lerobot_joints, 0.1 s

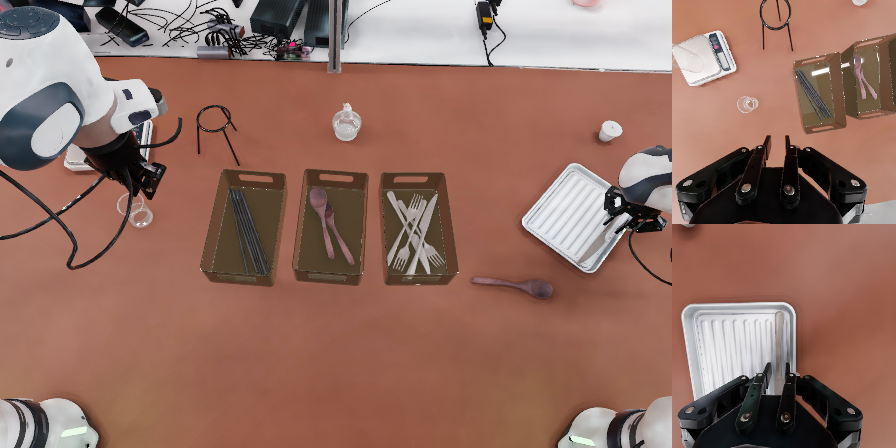R joints -7 19 -9 -138 7 156 22, 474 -664 33, 0 0 -100, -69 -72 0, 26. L joints -11 -17 -14 -139 -4 122 -8, 403 345 264, 0 0 -100, -24 -97 0, 27. Camera -5 5 961, 45 -1 -89, 1 -100 2
{"right_j1.pos": -6.8, "right_j2.pos": 18.7, "right_j3.pos": -8.5, "right_j4.pos": -138.0, "right_j5.pos": 7.2, "right_j6.pos": 156.3, "right_j7.pos": 22.1, "right_grip.pos": 29, "left_j1.pos": -10.7, "left_j2.pos": -16.8, "left_j3.pos": -14.0, "left_j4.pos": -138.8, "left_j5.pos": -3.9, "left_j6.pos": 121.9, "left_j7.pos": -7.9, "left_grip.pos": 30}

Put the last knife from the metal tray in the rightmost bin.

{"right_j1.pos": -7.0, "right_j2.pos": 20.5, "right_j3.pos": -8.1, "right_j4.pos": -137.7, "right_j5.pos": 7.8, "right_j6.pos": 158.9, "right_j7.pos": 21.7, "right_grip.pos": 29, "left_j1.pos": -10.7, "left_j2.pos": -16.8, "left_j3.pos": -14.0, "left_j4.pos": -138.8, "left_j5.pos": -3.9, "left_j6.pos": 121.9, "left_j7.pos": -7.9, "left_grip.pos": 30}
